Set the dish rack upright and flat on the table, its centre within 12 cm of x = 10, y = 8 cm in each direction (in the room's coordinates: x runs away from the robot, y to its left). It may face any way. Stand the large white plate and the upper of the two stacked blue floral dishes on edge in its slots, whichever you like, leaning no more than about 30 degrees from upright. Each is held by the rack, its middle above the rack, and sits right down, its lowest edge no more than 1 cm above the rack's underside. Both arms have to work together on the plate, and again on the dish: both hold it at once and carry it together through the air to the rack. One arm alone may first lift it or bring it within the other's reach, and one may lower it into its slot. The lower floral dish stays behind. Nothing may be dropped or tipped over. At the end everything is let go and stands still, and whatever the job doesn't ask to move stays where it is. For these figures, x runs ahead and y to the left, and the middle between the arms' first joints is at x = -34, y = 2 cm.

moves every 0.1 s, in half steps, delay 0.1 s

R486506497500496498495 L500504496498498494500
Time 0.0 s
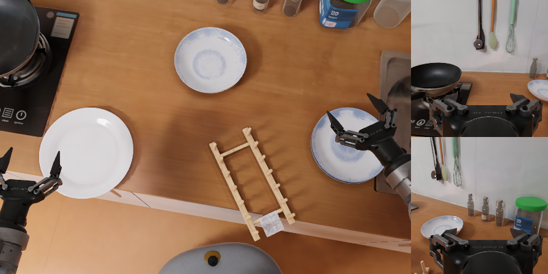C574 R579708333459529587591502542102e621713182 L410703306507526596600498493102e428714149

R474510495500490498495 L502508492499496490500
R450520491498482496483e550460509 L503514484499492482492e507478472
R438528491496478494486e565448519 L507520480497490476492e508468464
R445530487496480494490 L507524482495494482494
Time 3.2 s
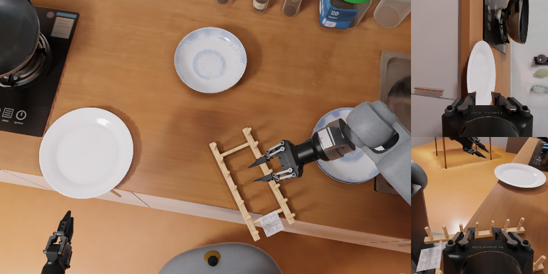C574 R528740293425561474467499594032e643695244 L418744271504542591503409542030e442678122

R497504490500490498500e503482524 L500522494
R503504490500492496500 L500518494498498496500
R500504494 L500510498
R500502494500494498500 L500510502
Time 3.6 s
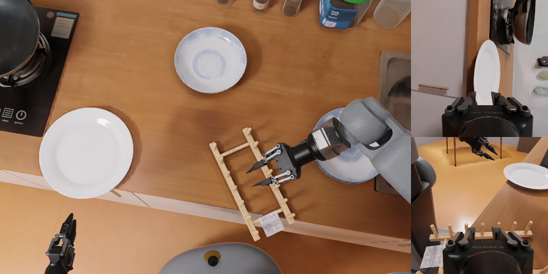C574 R528740291427562471463499593032e643694248 L418747270504542591500409542030e441678122

R498502492498494498500e501486516 L500514502
R496502494498494500500e503480518 L498516500
R502504496 L498510500e488498503
R502502498 L498504500e488496501
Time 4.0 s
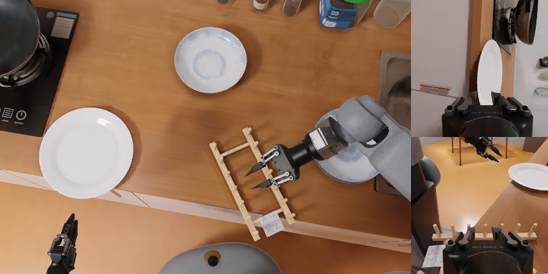C574 R528741290429562468459500591032e643692250 L418750270504542591500409542030e440679122

R502500500
hold
hold
R498508500 L499508510
R494516502500498500500 L499512518
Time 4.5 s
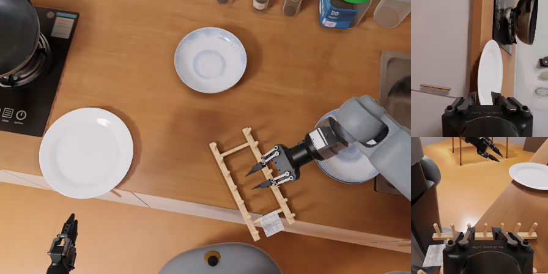C574 R528741290429562468459500591032e643692250 L418750271504542590500409542030e438681123

R486532501 L498522536
R480542501e487512515 L497532550
R476542497e489510515 L499528554
R476536495 L500522546
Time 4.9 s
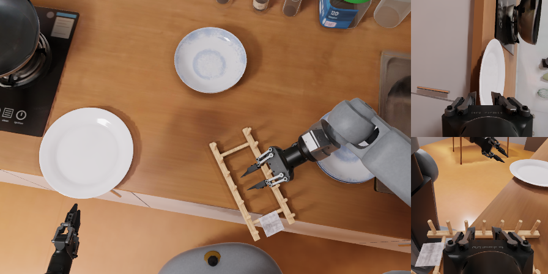C574 R525749290429563467458500591032e641695252 L418755279504542590500409542030e435688128

R482520495 L501512528
R482516493 L499508522
R482516493 L499508524
R481516489 L501504524
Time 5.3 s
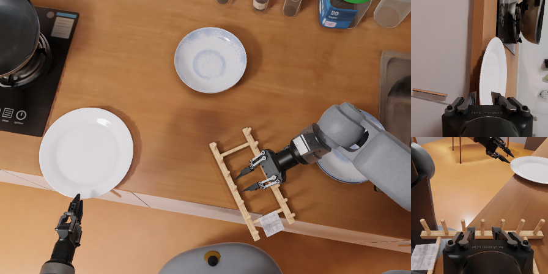C574 R521752289429562467458500591032e639696253 L418757285504542591500409542030e432694132

R484512491e497498510 L501504520
R486510491e497496510 L499504516
R492510494 L499504516
R490508495 L499504516
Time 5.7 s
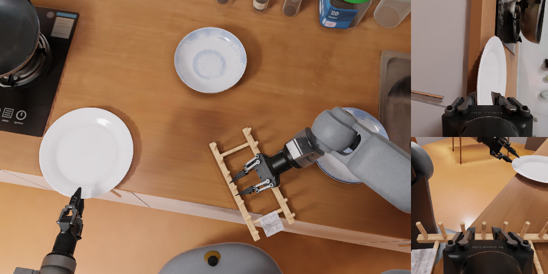C574 R518755288429562467458500591032e638697254 L418758289504542591500409542030e430698134

R490506495 L499502512
R492506496 L499502510
R492506496 L499504510
R494504496500500500468 L500500506500500500470
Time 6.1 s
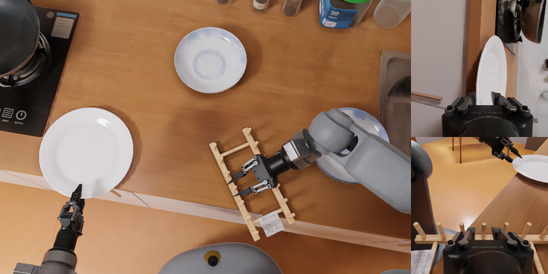C574 R517756287429562467458500591032e638698254 L418759291504542591500409542030e429699136

R498502498500500500468 L500500502500500500470
R498502498500498500479 L500498502502500500480
R498502498500498500493
R498502498500500500493
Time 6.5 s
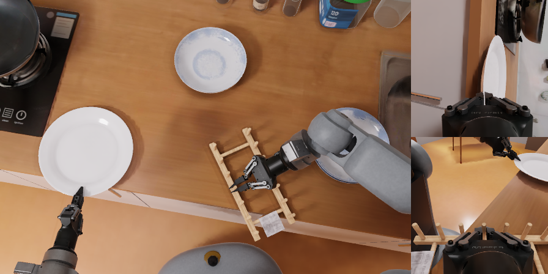C574 R517756287429562467458500591008e638698254 L418759291504542591500409542003e429700136

R500502500500500500493
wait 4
R500490500 L496494502
R500480500 L494488504
R498450500 L481472513
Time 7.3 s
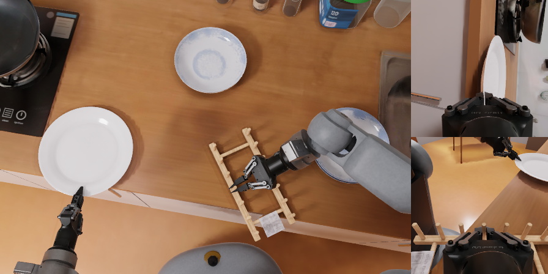C574 R517755286429562467458500591008e638698255 L418759291504542591500409542003e428700136

R496426504 L473456519
R475428517502502500493 L460438530
R457440526502506500493 L458426536506502502497
R438458531502506502493 L466432534510508505497
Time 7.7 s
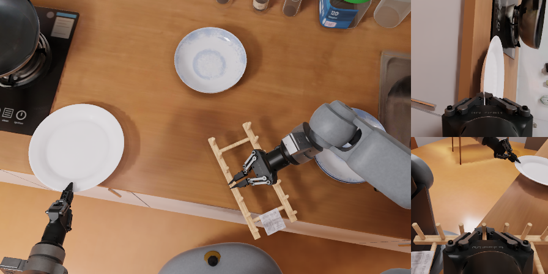C574 R512742290429563469460501592008e635698259 L409749296504543590501410543003e423699138

R434476535502506502493 L481452523512514505497
R434486537502508502493 L483466515512514505497
R434490535500508502493 L481472513514514507497
R434490535500506502493e456514546 L487474513516518509497
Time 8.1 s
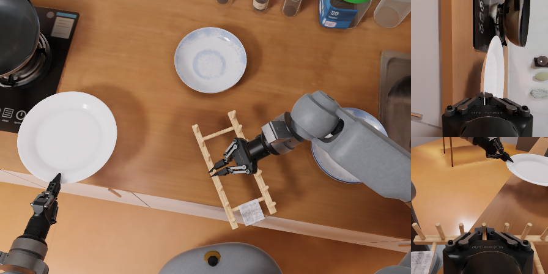C574 R500740296427563472465500594008e628702266 L407745298511537592507407537003e418698141

R434490537500506500493e454510546 L489478511516520507497
R436490537500508500493 L487478511518520507497
R432492537502508502493 L485478511518518507497e441464523
R432494535500508500493 L488480509516518507497e431450524
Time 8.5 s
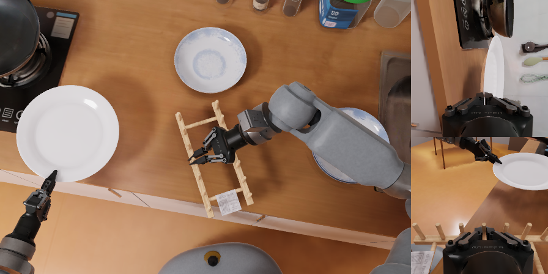C574 R486739304426563477471500596008e616706275 L405741300525527593518404523003e411696145

R432496535500508500493 L490484507514520509497
R434496537500506502493 L492486506514520507497
R434500537500506502493e450500535 L488480509516518505497e442462537
R434502539500508500493e450496535 L487478511516518507497e434450545
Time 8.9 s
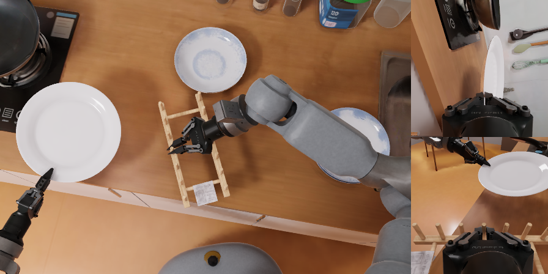C574 R474739311424562480475500597008e607708280 L404739301536521591525404512003e402690150

R436502535500508500493 L490484507516520509497
R434500535500508500493 L490486505516518507497
R436510535500508500493 L485480511518520505497e445460559
R436516535500508500493 L485476513518524507497e434448575
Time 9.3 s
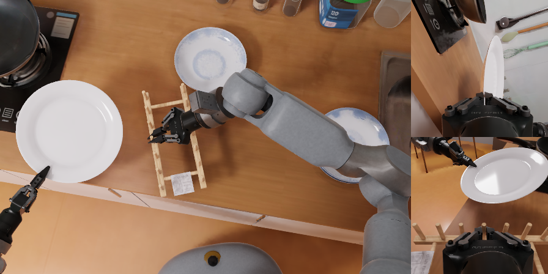C574 R461741318424563485481500598008e597708286 L403737302548514587531405498003e392684159

R455516526e463494518 L486484509514518509497
R473524515e481494511 L486488505512514507497
R488534509 L490480507514516505497e467472556
R492540504 L489476511514516505497e465468560
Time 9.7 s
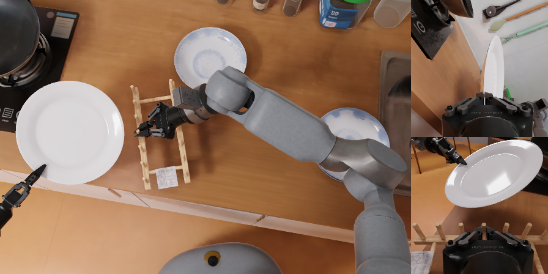C574 R455746322424563487483500598008e590709288 L401735303559510580535408485003e383678170

R492528502500502502493 L489482509512512505497
R494522502 L492488506510510503497
R496518498e504494504 L494482508510510503497
R498514500e504488508 L493480510510508503497e488494529
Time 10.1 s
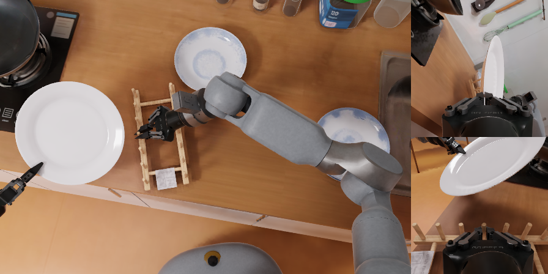C574 R453753322423562487483500599008e590710287 L400734304566507575537410476003e379676179

R502514502 L494480508510508503497e491494528
R502512504 L496482506508508502497
R500510502 L496482506508508500497
R500510500 L496480506510508501497
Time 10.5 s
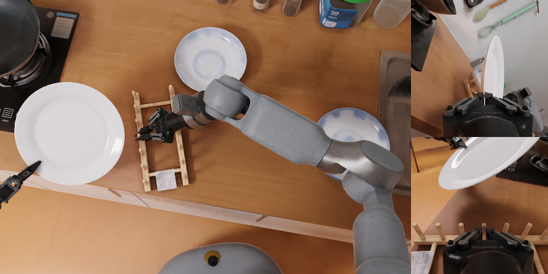C574 R454755322423563487483500599009e590709288 L400733305570506571537412471003e379677183

R500508500 L494480508510508501497
R498502500500500500523e502492506 L496484506506504500497
R498500500500500500523e502490508 L496484506
R502500502500500500518 L500486504
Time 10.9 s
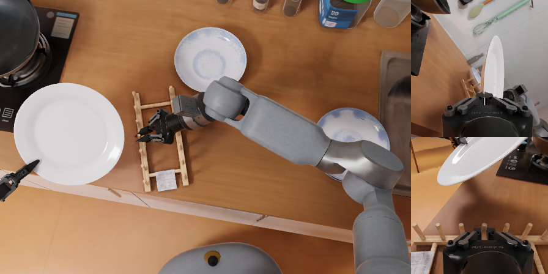C574 R453756322423562487483500599027e590709288 L399733305572505569537413468003e379680184

R504500504500500500505 L500486504
L500486504
L500484504
L500484504
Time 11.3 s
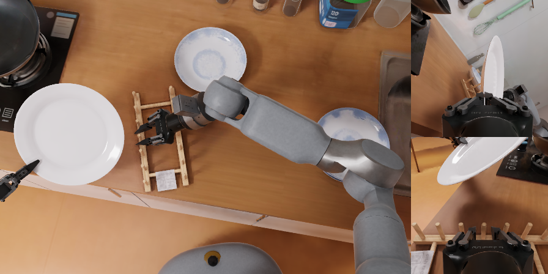C574 R454756322423562487483500599029e590708288 L399732305572505569537413468003e379680184

L500484504
L500484504
L500484504
L502488504
L502494502
L500496502
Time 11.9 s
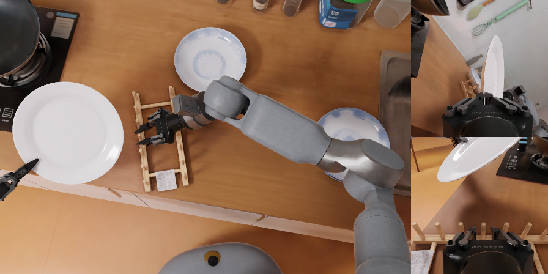C574 R454756322423562487483500599029e590708288 L399731306572504569537413467003e379679185

hold
hold
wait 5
R506492500
R512484501 L502500500
